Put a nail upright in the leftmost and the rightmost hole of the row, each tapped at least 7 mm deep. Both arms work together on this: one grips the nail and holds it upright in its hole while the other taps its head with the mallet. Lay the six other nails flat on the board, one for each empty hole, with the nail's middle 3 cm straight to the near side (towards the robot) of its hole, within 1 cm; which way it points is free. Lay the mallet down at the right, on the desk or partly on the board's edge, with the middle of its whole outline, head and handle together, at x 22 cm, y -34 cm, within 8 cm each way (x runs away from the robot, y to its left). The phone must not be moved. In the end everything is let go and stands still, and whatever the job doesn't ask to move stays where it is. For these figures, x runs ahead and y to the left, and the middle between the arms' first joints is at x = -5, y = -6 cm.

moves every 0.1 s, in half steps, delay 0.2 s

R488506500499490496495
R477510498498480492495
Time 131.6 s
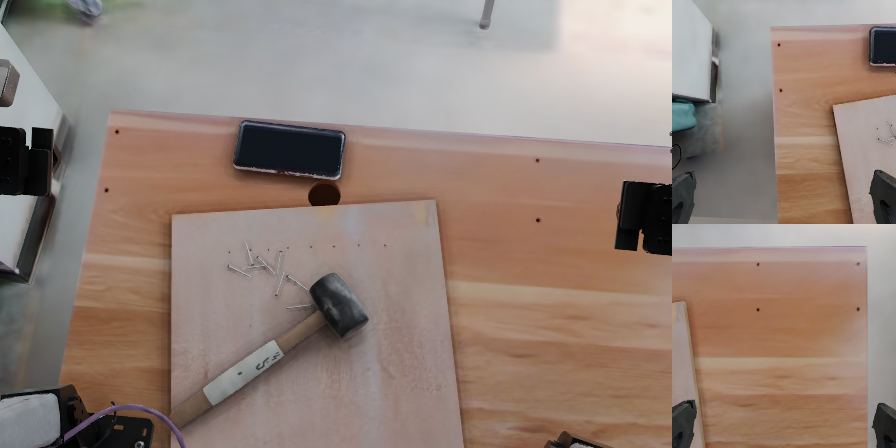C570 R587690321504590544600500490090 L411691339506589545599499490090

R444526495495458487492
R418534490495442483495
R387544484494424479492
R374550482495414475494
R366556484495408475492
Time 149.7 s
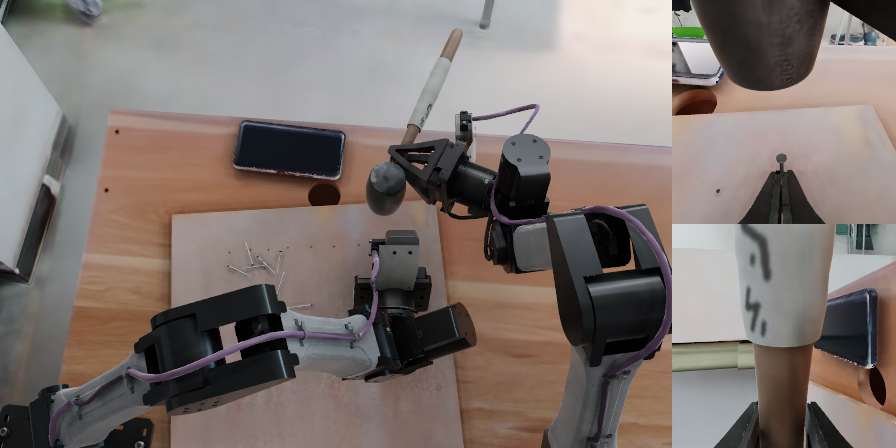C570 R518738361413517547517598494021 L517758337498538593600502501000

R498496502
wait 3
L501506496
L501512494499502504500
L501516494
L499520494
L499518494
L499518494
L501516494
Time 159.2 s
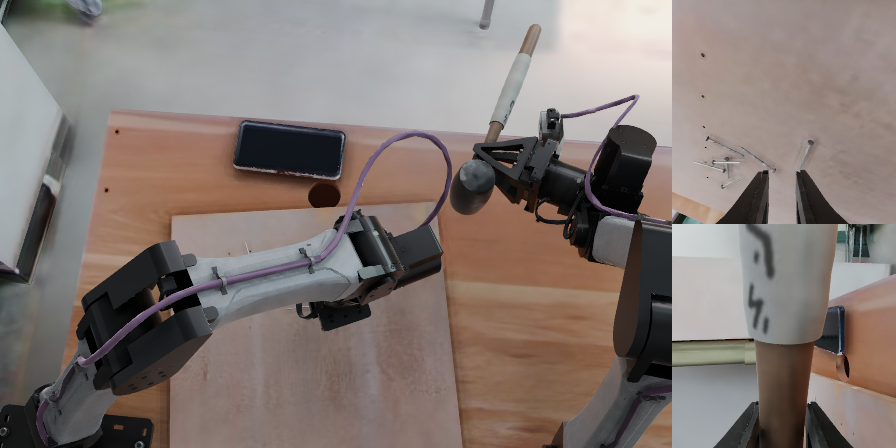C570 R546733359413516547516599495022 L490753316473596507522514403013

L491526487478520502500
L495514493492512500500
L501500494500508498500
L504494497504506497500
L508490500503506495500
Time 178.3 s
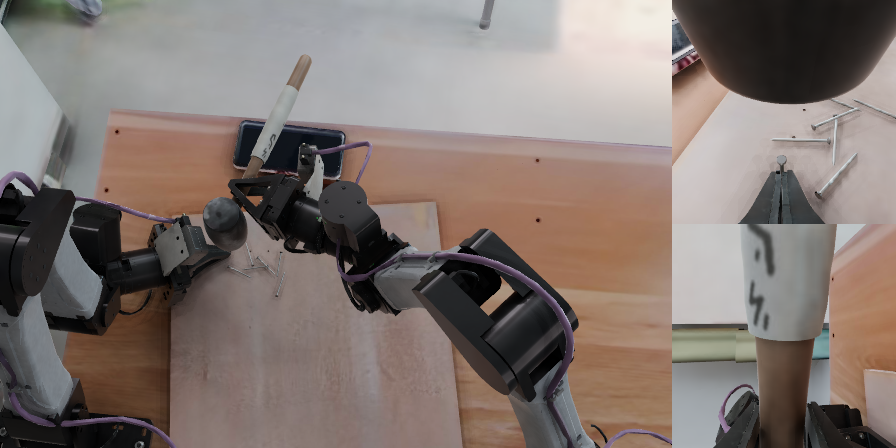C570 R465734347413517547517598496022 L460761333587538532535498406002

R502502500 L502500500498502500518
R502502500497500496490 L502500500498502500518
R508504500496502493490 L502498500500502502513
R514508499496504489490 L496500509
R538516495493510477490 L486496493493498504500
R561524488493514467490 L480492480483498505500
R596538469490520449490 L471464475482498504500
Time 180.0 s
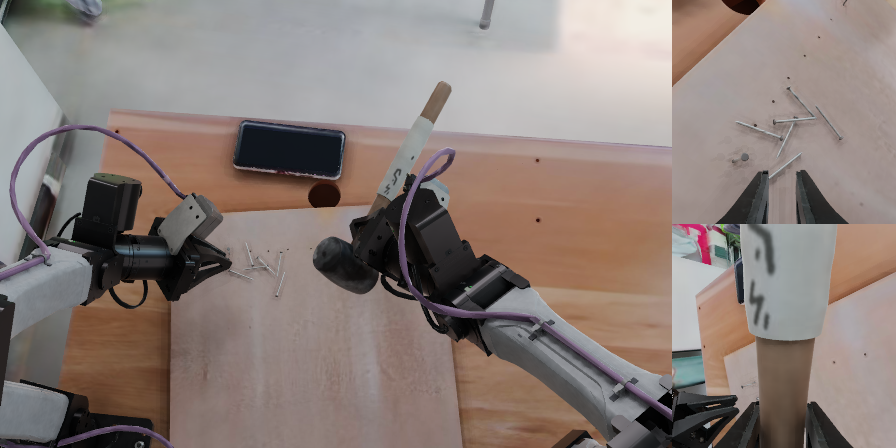C570 R513733329460576552577559474022 L463752328568572514558458430013

R675528404446484423490 L511502504440432567500
R667538407445482427490 L513502505455432570500
R662550411442480434490 L515498511467434572500
R645574420444482444490 L522508518482440565500
R631590429447484451490 L529516525494446560500
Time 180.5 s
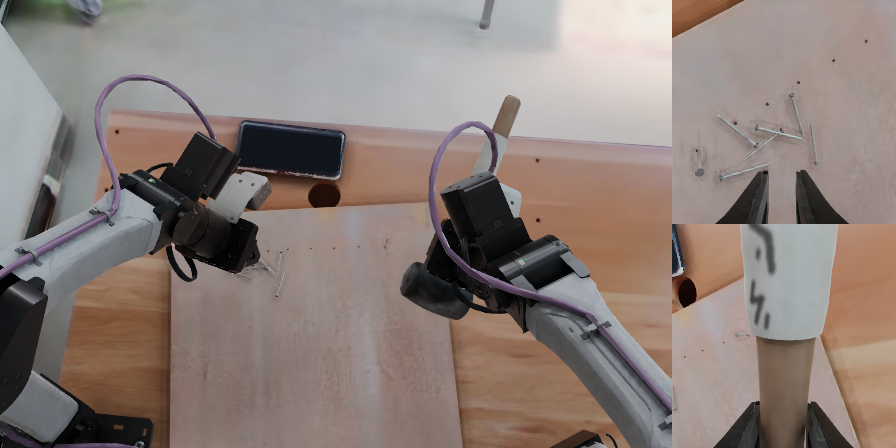C570 R540733322489593535593522469022 L472751329531595500589471466013

R603610434451488461490 L525534524503458544500
R584624432453490469490 L525546524506470531500
R558620431458494476490 L509538516505480517500
R542606436466496482490 L505526517505488507500
R530582435469498486490 L504506520508490500500
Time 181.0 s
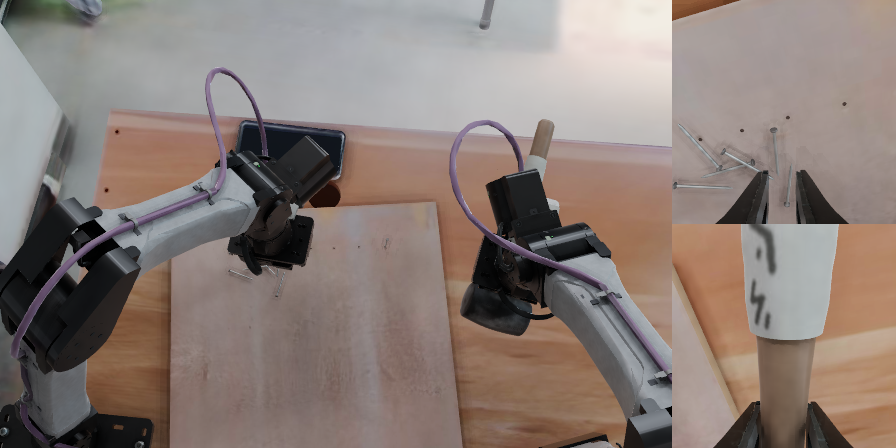C570 R557748319505598520596501472022 L479759329503600498598497482013

R529564431467500486490 L507496523510492498500
R529548431469502486490 L507496523509492496500
R529538431469502486490 L508496521509494496500
R531534429467502486490 L508496521507494496500
R530534427467502486490 L508496521507494496500
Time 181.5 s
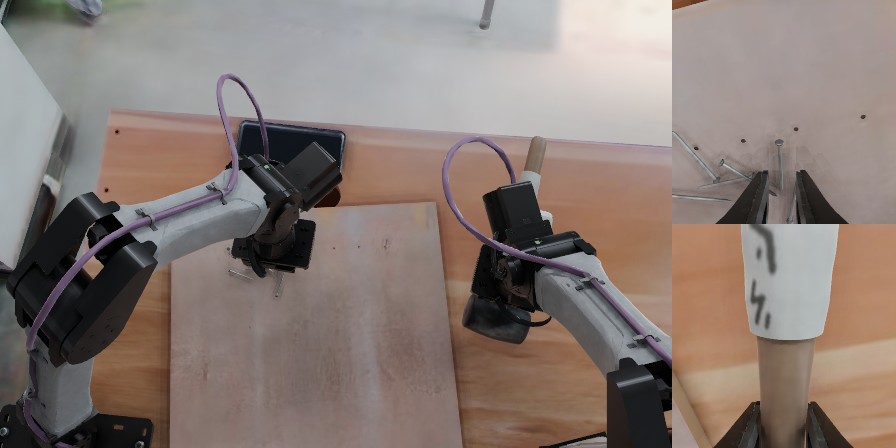C570 R557755319505598519596500473022 L478760329501600498599499484013

R530534427467502486490 L508496519507494496500
R530534427467502486490 L507496515505496497500
R527528429469502488490 L506496511
R521518441474500491490 L504496507
R514508456480500494490
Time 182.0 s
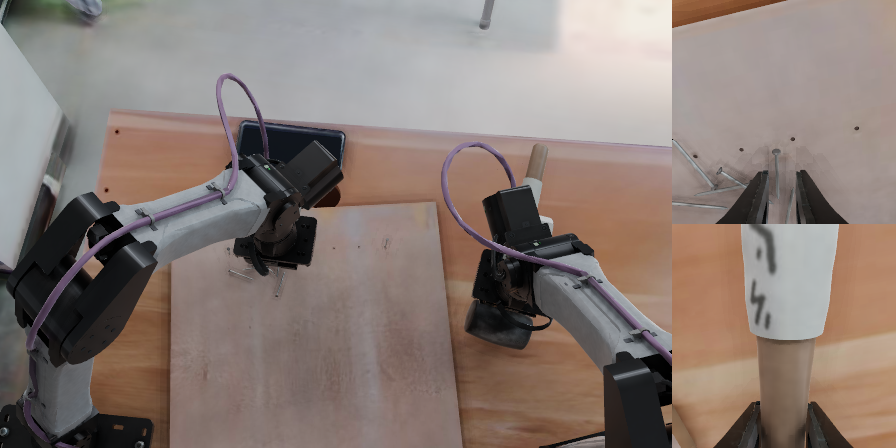C570 R559759315509599512596495472022 L480760331502600502599498486013

R510504469485500495490
R505502476489500496490
R503500485494500499490
R501500494
hold
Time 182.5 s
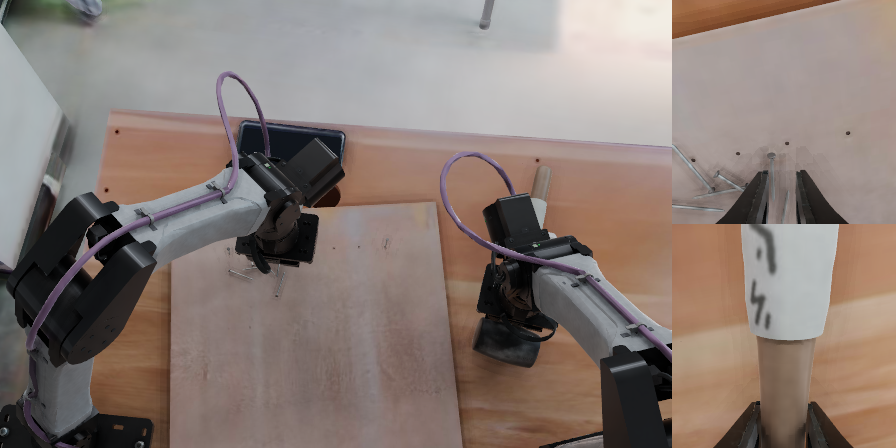C570 R561760311511599506596490473022 L480760332503600502599497486013

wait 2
R499510494496500499490 L495502493
R502520487489500498490 L491502487
R503526483485500497490 L491510485497502505500
R502528481485500497490 L489520484495502505500
R503522485487500498490 L489524484493502507500
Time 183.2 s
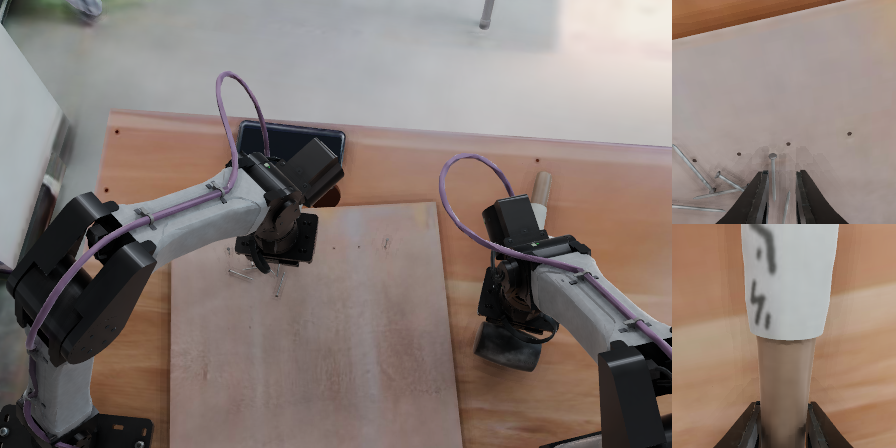C570 R561762309513599501596488473022 L480760331503600502599498486013

R501520485489500498490 L486532482492502510500
R501520484487500498490 L486532480492502510500
R500522482487500498490 L486528482493502507500
R500522482487500498525 L486526482493502507500
R500522482487500498525 L484532481491502508500
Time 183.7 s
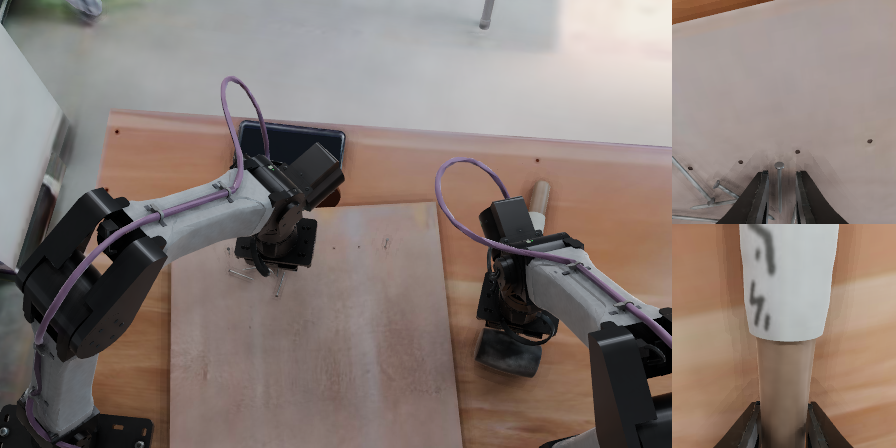C570 R562763308514599498595486474022 L479763331500600499599500486013

R502498477487500498525 L484536479490502510500
R502468477492500500505 L484538479490502510500
R502440477492500502506 L484538479490502510487
R499412484 L484538479492502510487
R500412492496498503506 L489508486498502502500
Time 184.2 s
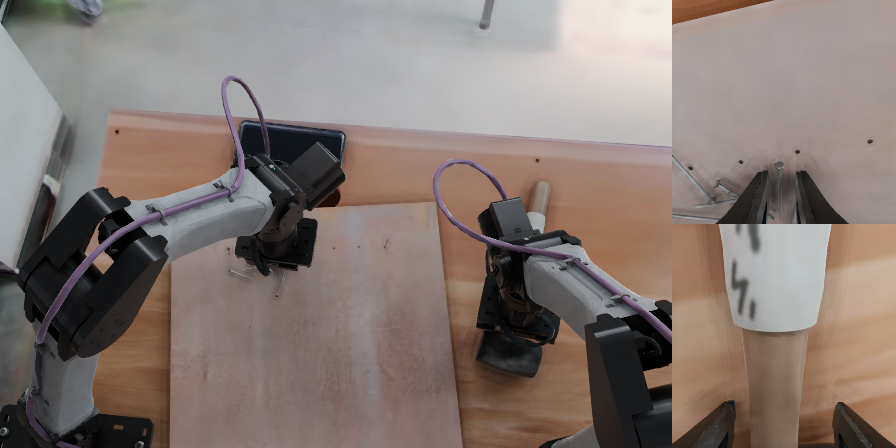C570 R563762306515599494595483474051 L479763331500600499599500486002

R504424491494498501500 L497474495505502497500
R513436485490498502506 L499458496509500492500
R517436484490498500500 L504444499510500490500
R518430490492498502500 L517448495507496493500
R517424493494498501500 L527464491502494500500
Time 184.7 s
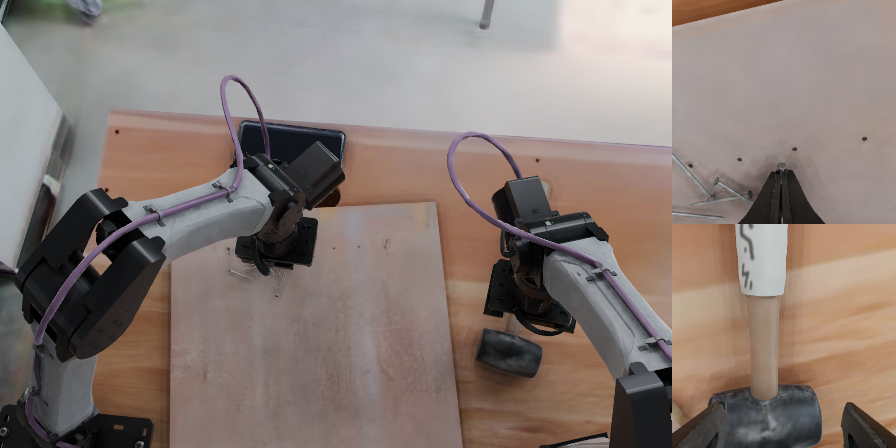C570 R564747308515599495595484474060 L479760331502600501599498486000

R518430496496498503500 L554480485497492505500
R516436497 L582490480493492507500
R510454498498498502500 L600504478492492510500
R504466501500500502500 L600508480490492510500
R500480498 L580516484493494507500
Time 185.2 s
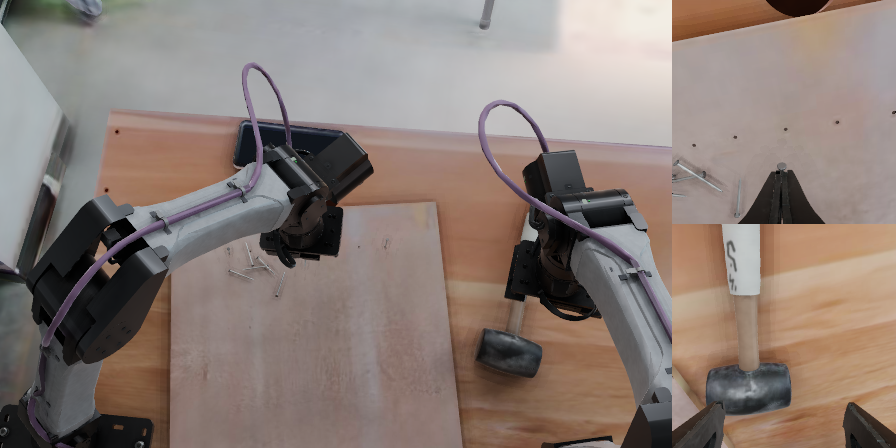C570 R568734310514599496595485474060 L494756332503600503599497488000

R500486498 L559522490495494505500
R498488500 L524524485495496505500
R498490500 L505520487495498505500
R498490500 L497512486
R498490500 L498506488
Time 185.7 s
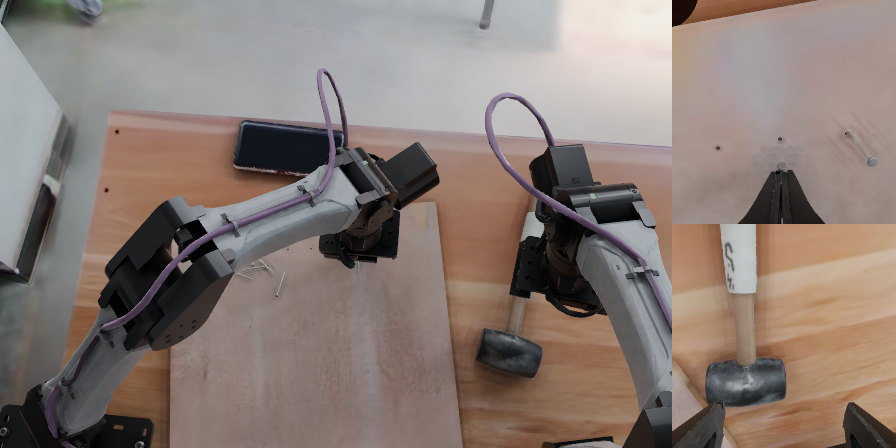C570 R568733310514599495595485474060 L507760332502600501600498491000

R498492500 L498506488
R496494501 L498504488
L498504488
L498504488
L500504490
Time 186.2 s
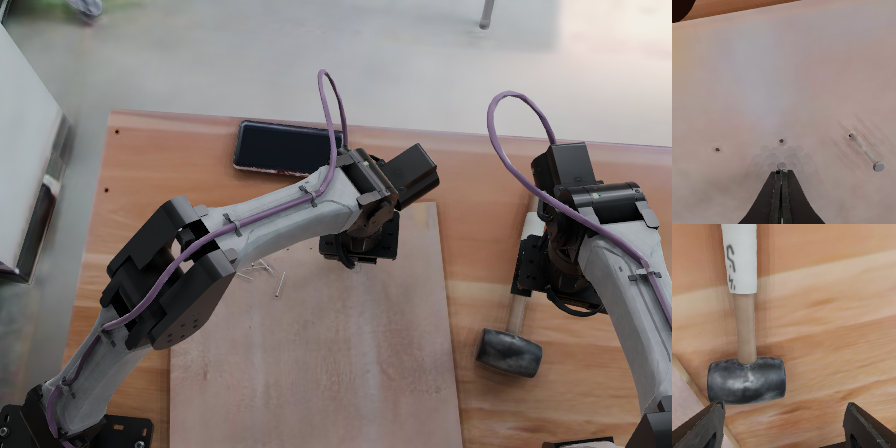C570 R568732310514599496595485474060 L507760332502600501600498491000

L500502492
L499502496
hold
hold
hold
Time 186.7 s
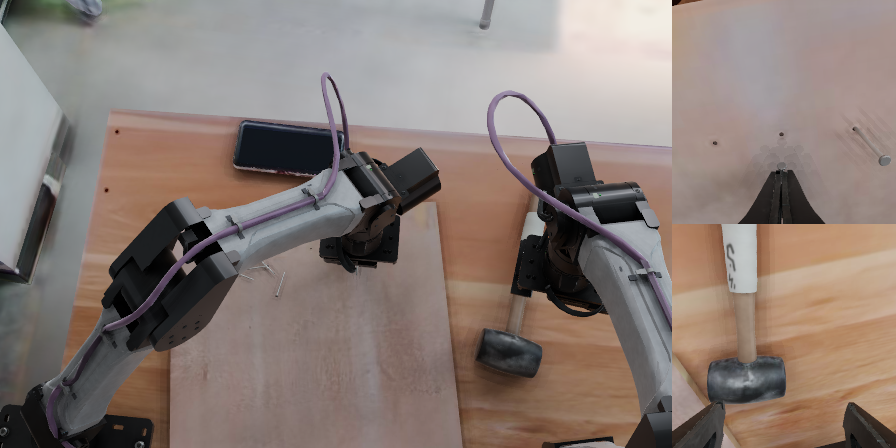C570 R568732310514599496595486474060 L506760331501600500600499490000

L499512496498500502500
L499522494497502505500
L497526495497502505500
L499524494497502505500
L499518496
L497522495497500505500
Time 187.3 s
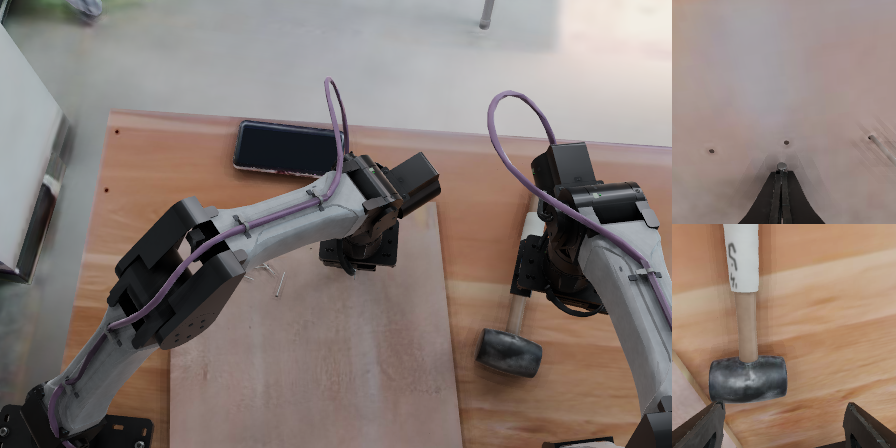C570 R568732310513599496595486474060 L506763330498600499600501490000

L497522495497500505514
L497522495497500505509
L499522494496502503506
L501522496
L499522496
L499522496
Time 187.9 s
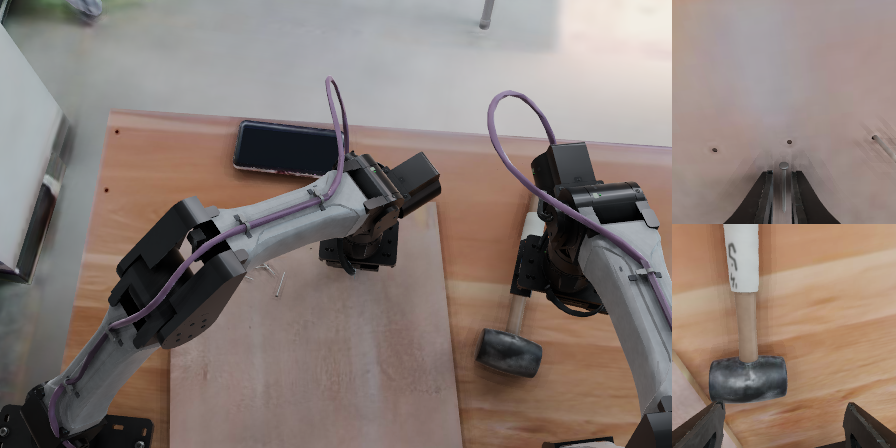C570 R568732310513599496595486474060 L505763330497600498600503491009

L499522496
L506498501502502498500
L511474506507502493500
L516458509508498488500
L519442515511494484500
L505442513511478482500
L486442513512462479500
L444446505509436482500
L413452503507416482500
L391458504507408484500
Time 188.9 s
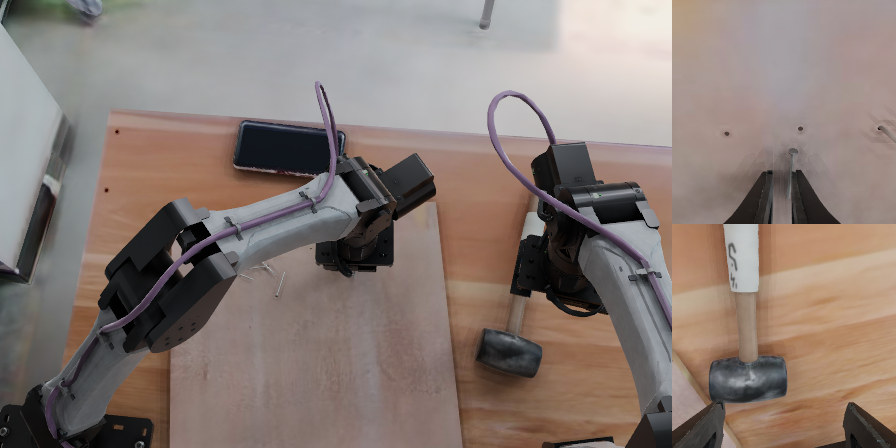C570 R568732310513599496595486474060 L502761328500600499600500504009

L386462502507408486500
L413472501510428488500
L438482504510446490500
L469490508508470490500
L485492509509486492500
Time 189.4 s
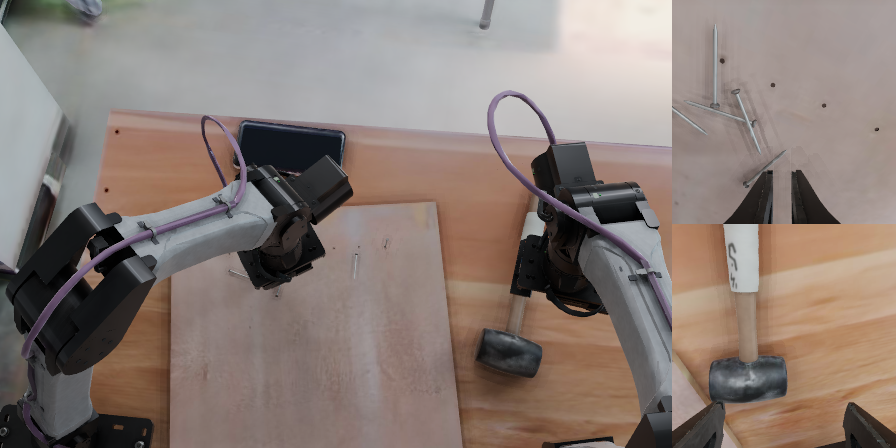C570 R568732310513599496595486474060 L478759324500600499586501552009

L498486513509494492500
L504480511509496492500
L504476511509498492500
L502476512509498494500
L502476510509498494500
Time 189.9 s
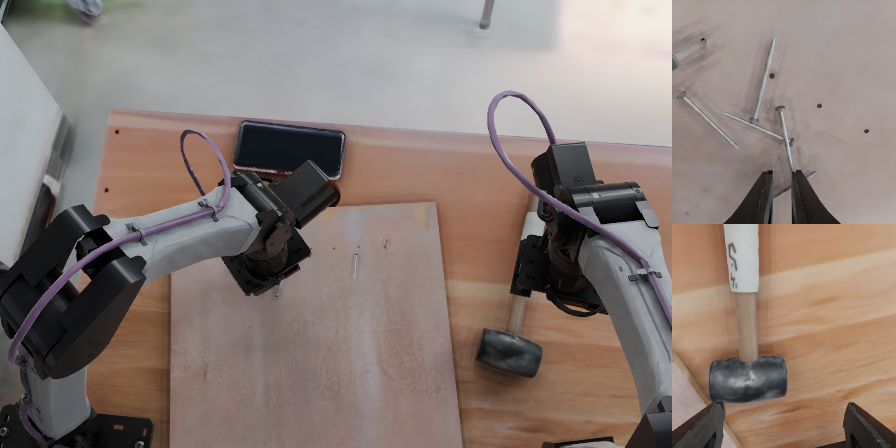C570 R568732310513599496595486474060 L476761324500600499582501557009

L502476510507498495500
L502480510507498495500
L500488508
L497496505
L496500503
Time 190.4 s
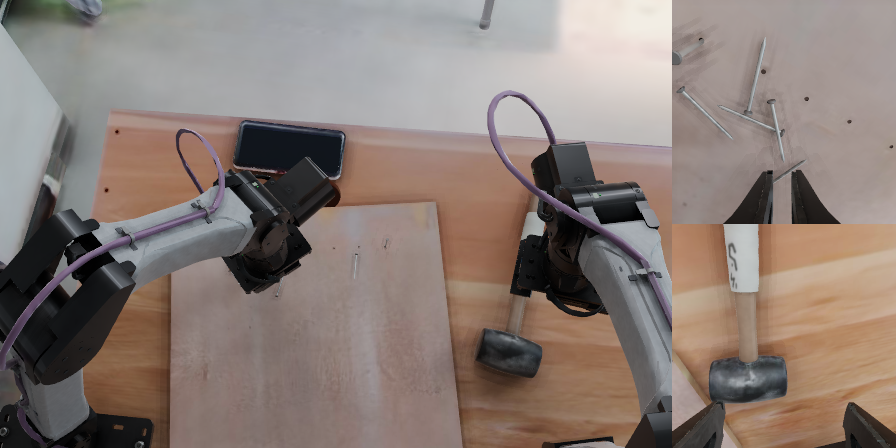C570 R568732310513599496595486474060 L477758325503600502582496557009

hold
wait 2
L501506506498480500500
L504514511498460500500
L502522508495466503500
L500532502493482505500
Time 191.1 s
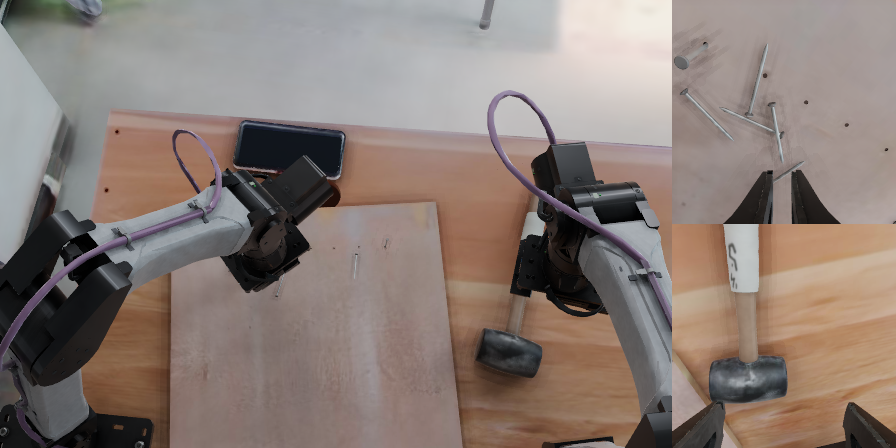C570 R568732310513599496595486474060 L476758326503600502578496563009

L500536498491494508500
L499536496491500508500
L499534496493500507500
L499532496493500507500
L500530498493500507500
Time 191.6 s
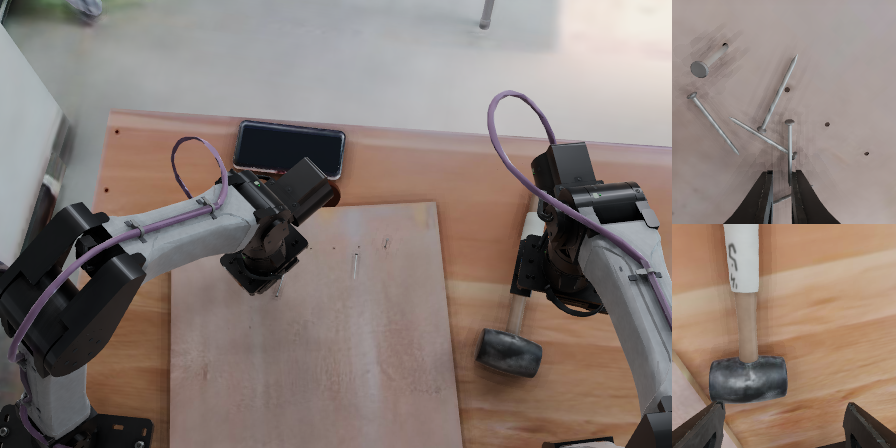C570 R568732310513599496595486474060 L475762325499600499573501569009

L499528496493500507500
L497532495493500507500
L496536493491500508500
L497534495493500507491
L496534493493500507491
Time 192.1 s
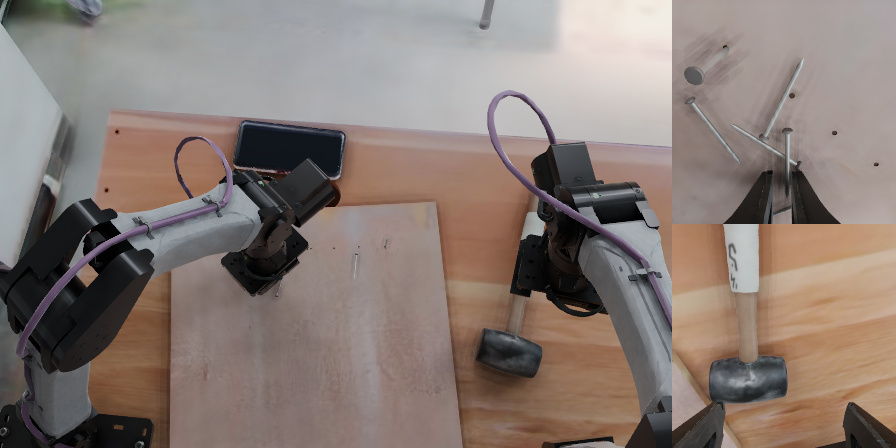C570 R568732310513599496595486474060 L475763325498600498573503569009

L491534487491500508500
L489534488491500508500
L489534488491500508500
L499504496498502500500
L509474506507502493500
L514458507510506490500
L518444509512508487500
L523458502507530495500
L527480493500550502500
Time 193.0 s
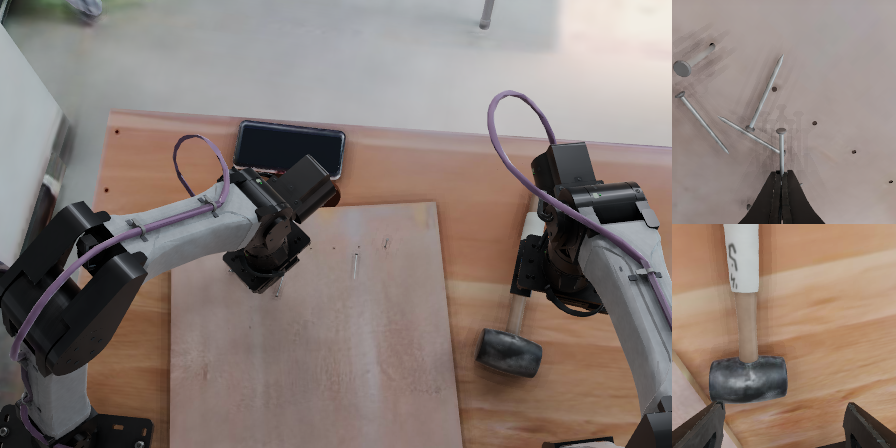C570 R568732310513599496595486474060 L477758327503600503572496569000

L547496489498582511500
L566504483495606513500
L580514482495616515500
L580520484495616515500
L565528487496592511500
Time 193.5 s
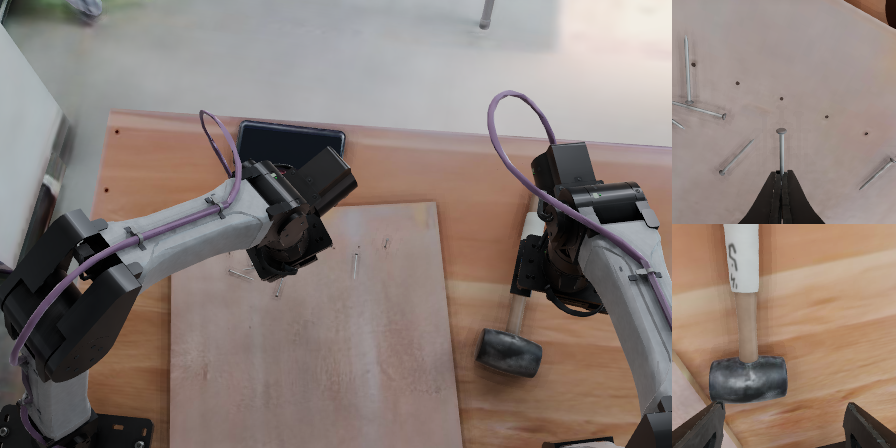C570 R568732310513599496595486474060 L490754328505600504596495526000

L551534492496570509500
L524538489496542509500
L510536490493522507500
L504526489495512505500
L505520493497510505500
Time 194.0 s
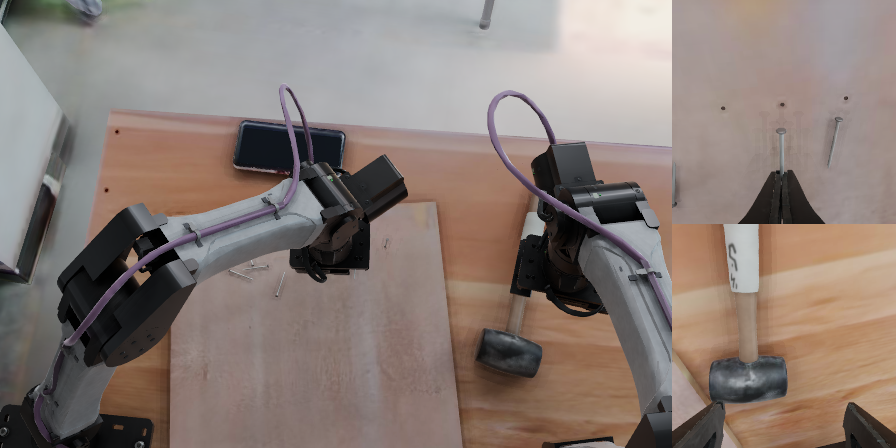C570 R568732310513599496595486474060 L497758327503600502600497495000

L505518493497508505500
L505518493497508505500
L505518493496508503500
L505518493496508503500
L505516493496506503500
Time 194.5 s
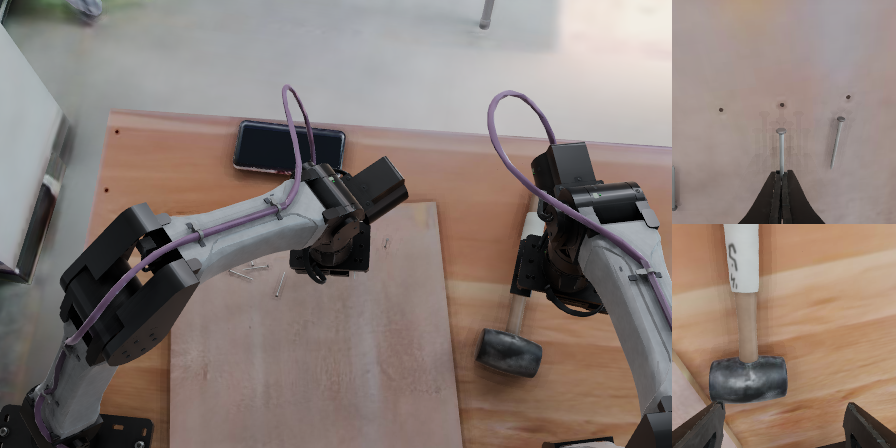C570 R568732310513599496595486474060 L497758327503600502600498494000

L505508495
L505502497
L504498499
hold
hold
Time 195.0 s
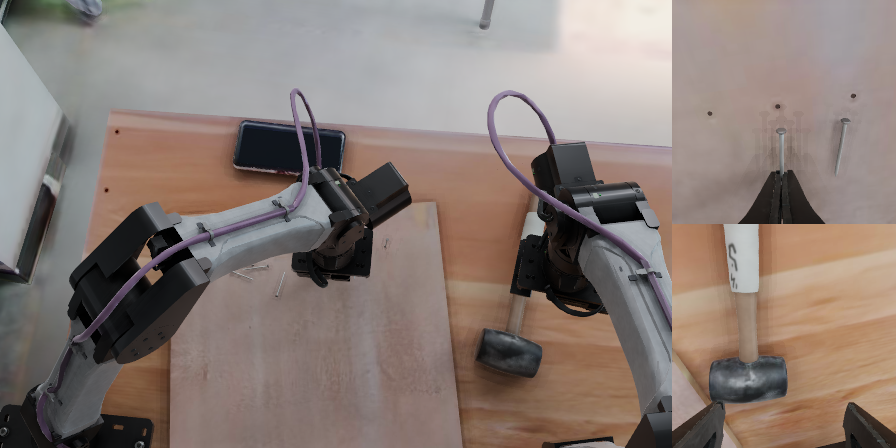C570 R568732310513599496595486474060 L498760326501600501600499491000

hold
L498510492496500503500
L495522485495500505500
L493528483495500507500
L491528484495500507500
L489526488495500507500
L486526491495498507500
L486522493495498505514
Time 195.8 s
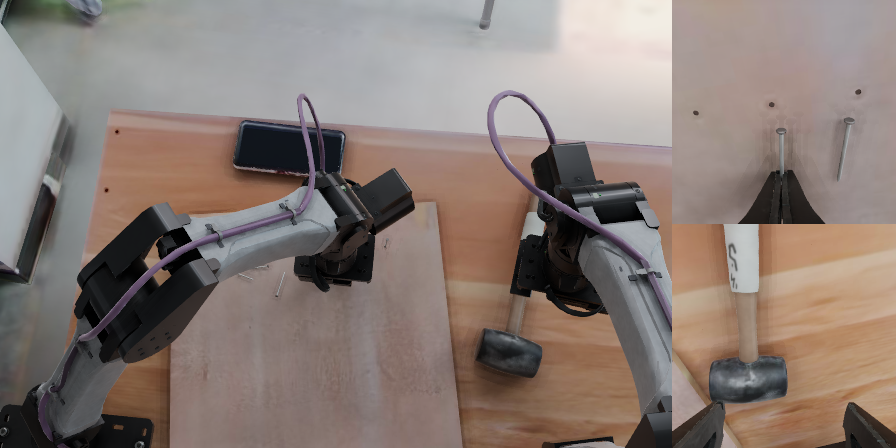C570 R568732310513599496595486474060 L498763325499600499599501490000

L488522492495498505509
L488522492495498505506
L493522493
L490522492497498505500
L490522492497498505500
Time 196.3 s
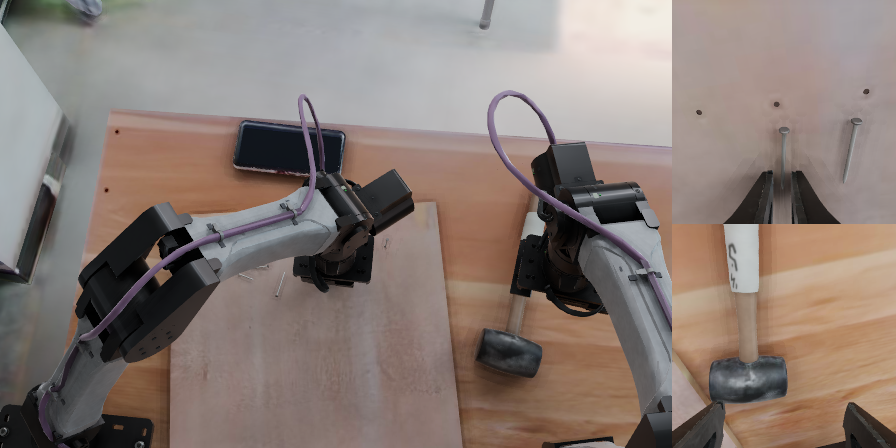C570 R568732310513599496595486474060 L497763325498600499599502490009

L491522494497498505500
L498498498500500498500
L504474501504500491500
L507458507506502489500
L510442510509506486500
L503442514509526486500
L495444515512544487500
L474454513510574490500
L456464515511594494500
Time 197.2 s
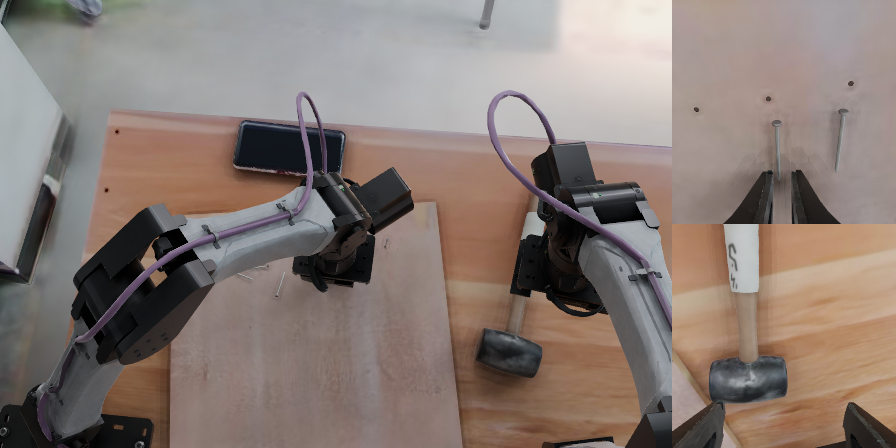C570 R568732310513599496595486474060 L498760325501600500598499480009

L442468518511610496500
L441464520513620495500
L441464520513624493500
L441464520513626493500
L443466522513616493500
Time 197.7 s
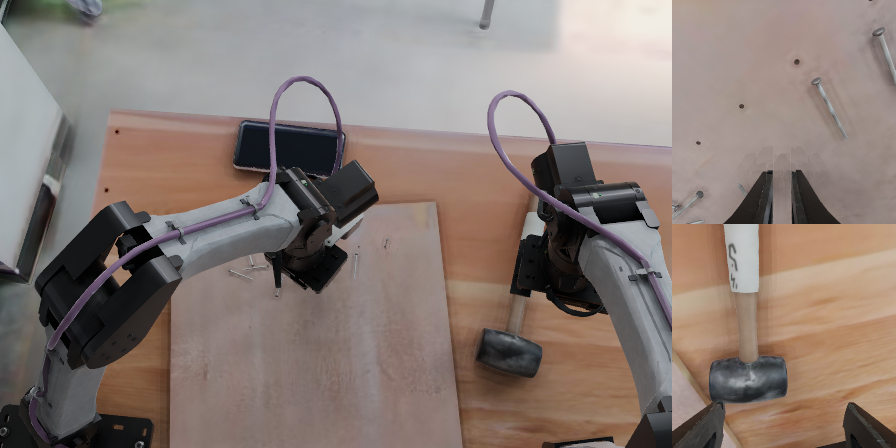C570 R568732310513599496595486474060 L485760325500600499569499428009

L447468521513606495500
L461478518513580493500
L473484516513558493500
L486488513511532494500
L495486513509514494500
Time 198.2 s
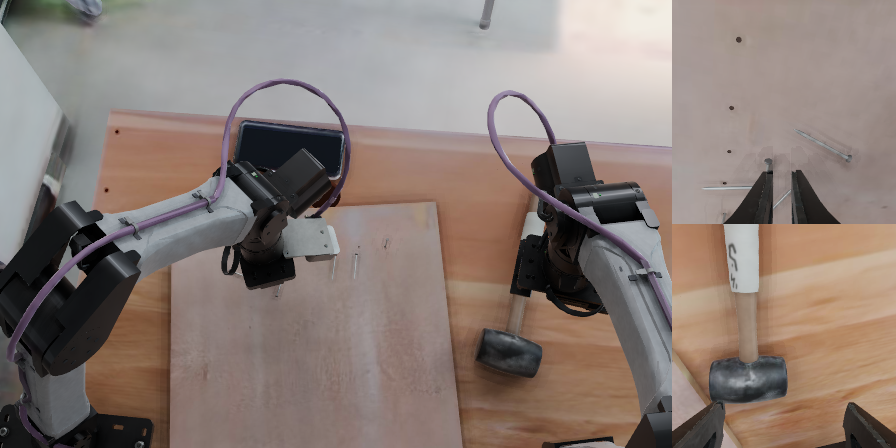C570 R568732310513599496595486474060 L473760327500600498520498402009

L503480514509504492500
L503480514509502494500
L500480512509500494500
L500480510509500494500
L500480510507500495500
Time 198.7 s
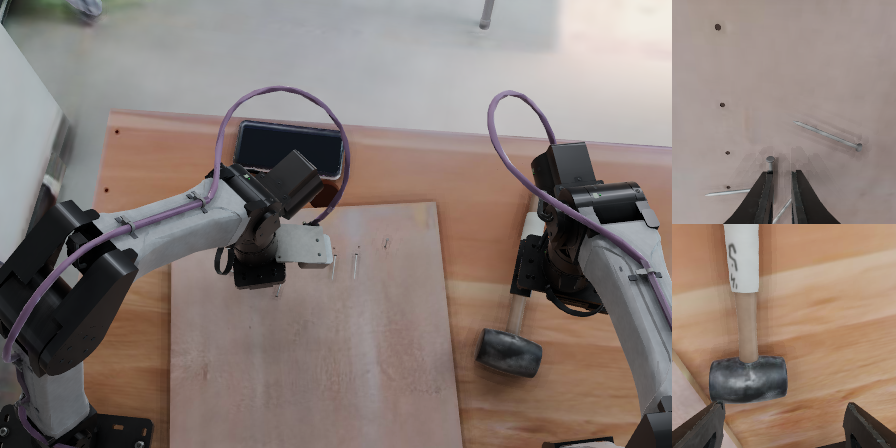C570 R568732310513599496595486474060 L473761327500600499514499401009

L500478510507500495500
L502478510507500495500
L502482508505500497500
L501492504
hold
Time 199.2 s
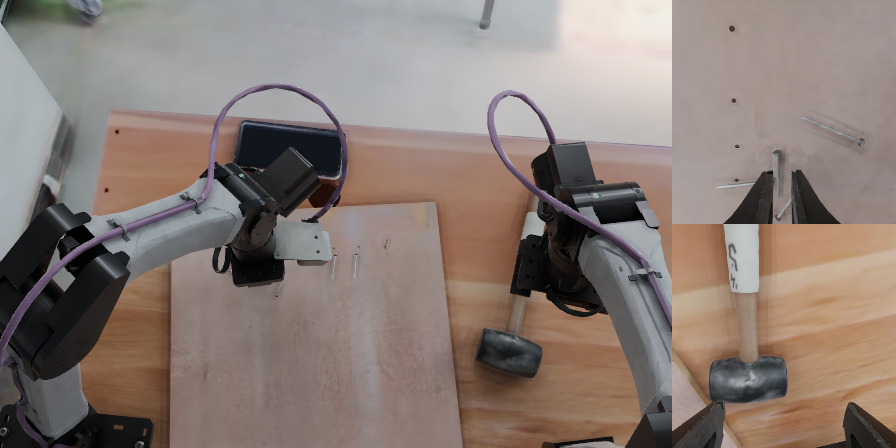C570 R568732310513599496595486474060 L473758328503600502514501401009

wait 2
L496508503
L491514508
L488524502496498503500
L489532496493498505500
L490538490491500508500
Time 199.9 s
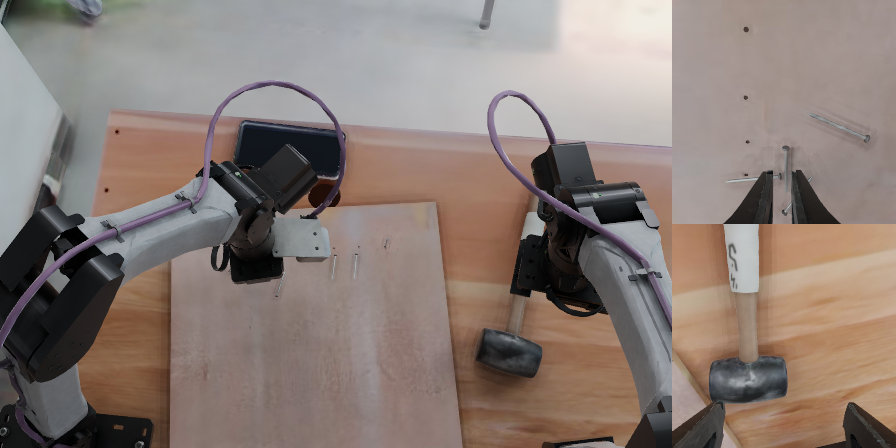C570 R568732310513599496595486474060 L472758329503600503514502401009

L491542487490500510500
L491540485490500510500
L491538487489500508500
L491534487491500508500
L491532487491500508500
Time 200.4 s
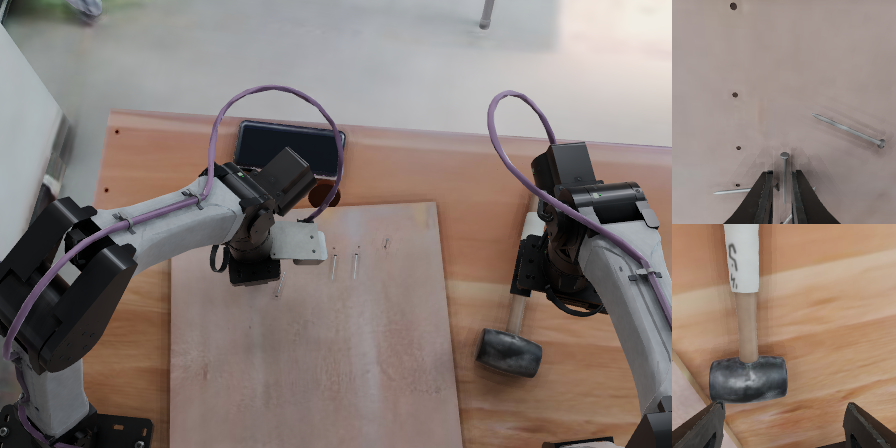C570 R568732310513599496595486474060 L471763328499600499514499401009

L491534487491500508500
L491536485489500508500
L491536485489500508491
L491536485489500508491
L490536482487500509500
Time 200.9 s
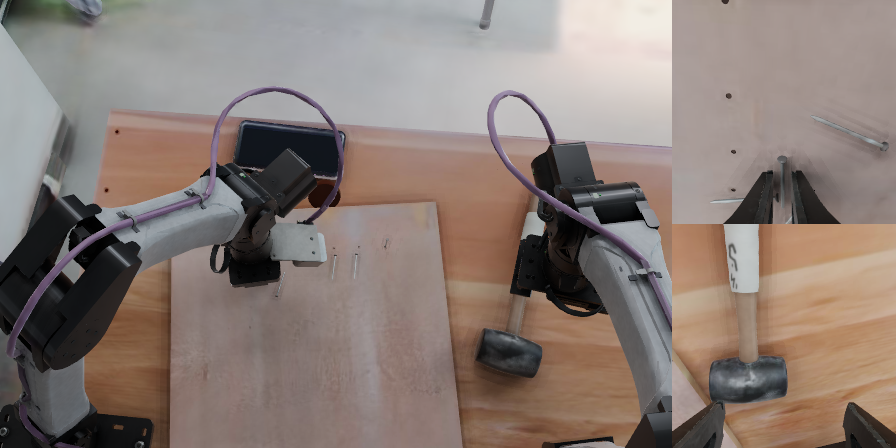C570 R568732310513599496595486474060 L470763329499600500514500401001

L490536482487500509500
L490536482487500509500
L498506490496500501500
L508476500505500493500
L513460504508498490500
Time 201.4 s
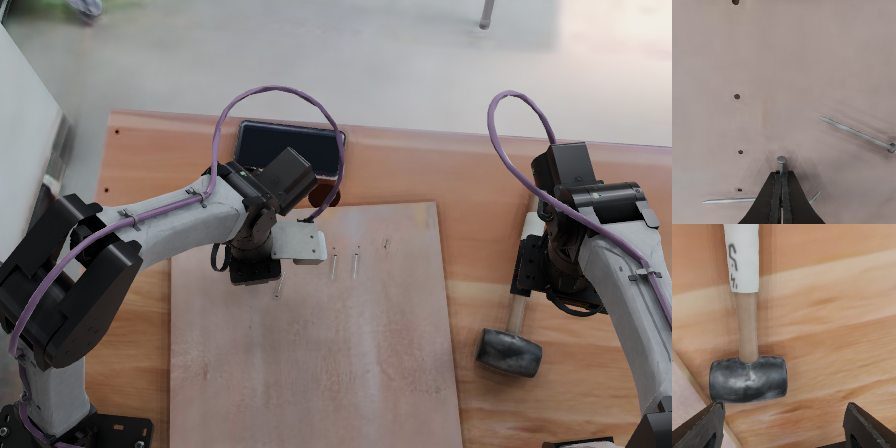C570 R568732310513599496595486474060 L470763329499600499514500401000

L516444507511494485500
L519456502508474488500
L520476496499456494500
L525496491491426498500
L535500491489404498500
L545504493487386498500
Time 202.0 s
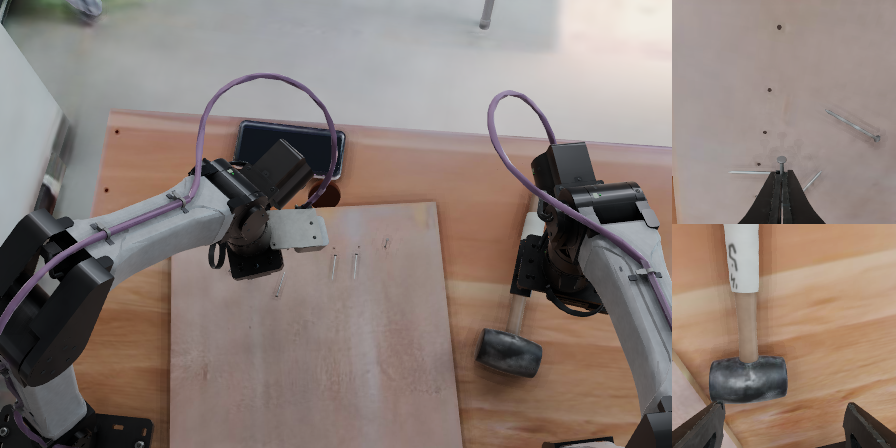C570 R568732310513599496595486474060 L473755331504600506530504405000

L545510491486376501500
L544510493486374501500
L543508491486374501500
L544510493488384500500
L545512493488392500500
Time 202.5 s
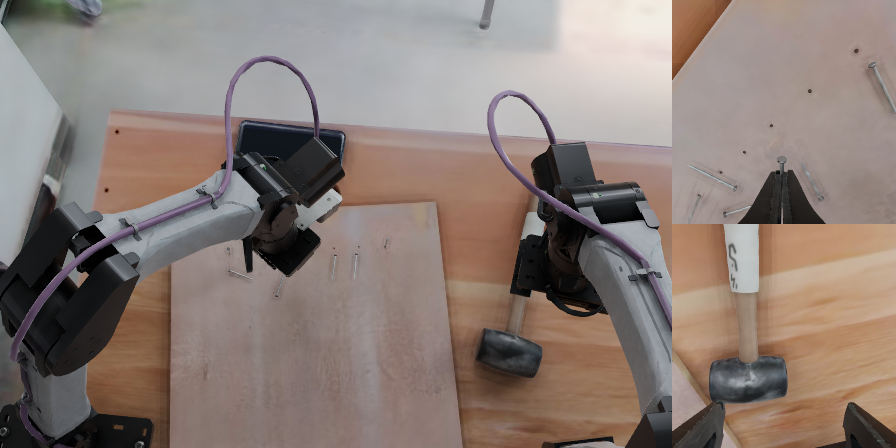C570 R568732310513599496595486474060 L482755331504600504583500444000

L538524495490418500500
L529534492490440502500
L514536489491466504500
L510532490493484504500
L511522494496492503500
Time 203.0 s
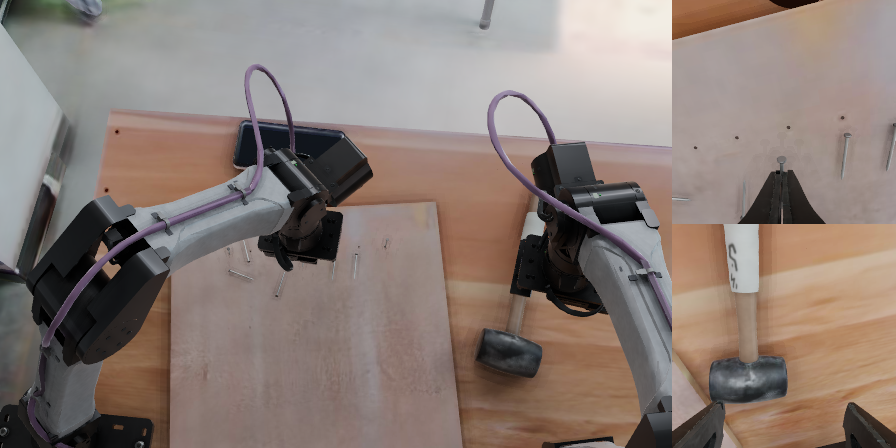C570 R568732310513599496595486474060 L488757331502600502599498487000

L511516494
L509514494
L509516496
L507516496
L507514496
